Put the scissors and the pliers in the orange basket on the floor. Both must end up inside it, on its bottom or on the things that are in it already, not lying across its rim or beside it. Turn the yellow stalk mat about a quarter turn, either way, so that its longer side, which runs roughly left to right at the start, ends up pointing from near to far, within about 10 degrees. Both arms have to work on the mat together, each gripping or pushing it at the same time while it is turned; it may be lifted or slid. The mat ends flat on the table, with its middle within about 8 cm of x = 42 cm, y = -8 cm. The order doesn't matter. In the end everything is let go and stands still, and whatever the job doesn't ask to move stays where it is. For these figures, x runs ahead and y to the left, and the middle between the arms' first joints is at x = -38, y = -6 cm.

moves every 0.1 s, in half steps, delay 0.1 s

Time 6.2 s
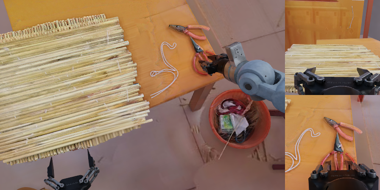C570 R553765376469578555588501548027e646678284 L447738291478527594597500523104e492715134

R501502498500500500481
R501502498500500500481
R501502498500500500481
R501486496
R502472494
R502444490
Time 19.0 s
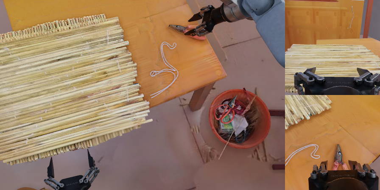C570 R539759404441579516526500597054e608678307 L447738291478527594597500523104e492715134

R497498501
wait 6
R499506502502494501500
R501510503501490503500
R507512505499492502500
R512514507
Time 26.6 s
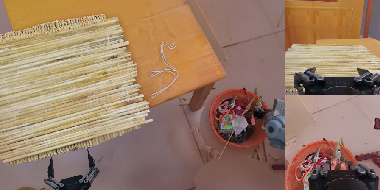C570 R622832350510586550598500481036e647699262 L447738291478527594597500523104e492715134

R521584495499506497490e441564491
R519562494
R519544494
R513520500
R507508498
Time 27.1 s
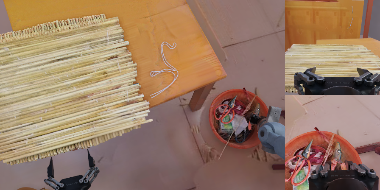C570 R624848349512586549597499476036e636711260 L447738291478527594597500523104e492715134

R504502500
hold
hold
hold
R499506497
R497512497
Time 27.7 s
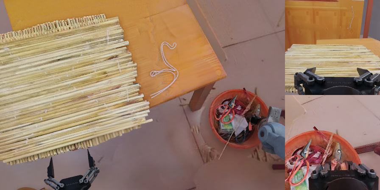C570 R625849349513586549597499476036e635712261 L447738291478527594597500523104e492715134

R496512494
R499512497
R501514498
R499514497
R501514498
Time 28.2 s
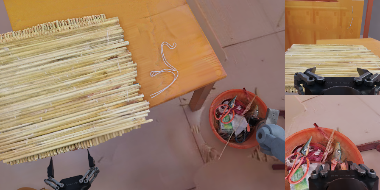C570 R624852348513586549597499477036e633714261 L447738291478527594597500523104e492715134

R502514501
R502512501
R502512501
R502514501
R503514499
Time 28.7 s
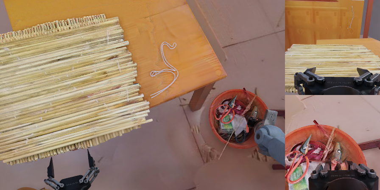C570 R623856348513586549597499477036e629716261 L447738291478527594597500523104e492715134

R504514500
R504514500
R504512501
R504514500
R504514501
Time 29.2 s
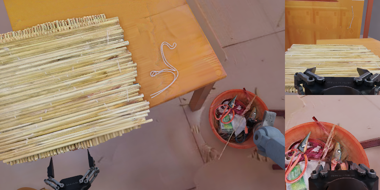C570 R623859348513586549597499477036e625718262 L447738291478527594597500523104e492715134

R503514499
R504512500
R504514500
R503514499
R500500500
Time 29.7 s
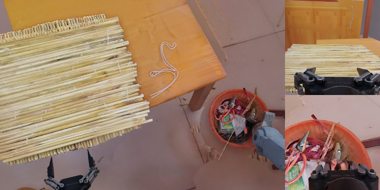C570 R624862348513586549597499477036e621720263 L447738291478527594597500523104e492715134

R500500500
hold
R503502499
R501502498500500500517
R501502498500500500517
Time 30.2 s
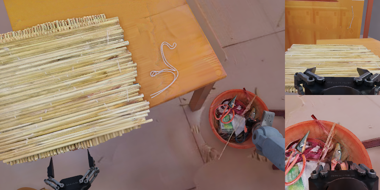C570 R624862349513586549597499477036e620720264 L447738291478527594597500523104e492715134

R501502498500500500515
R499500497500500500506
hold
hold
R505502498
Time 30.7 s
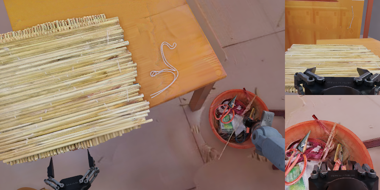C570 R623862349513586549597499477051e620720264 L447738291478527594597500523104e492715134

R505502498
hold
hold
hold
R499474497
R500450494
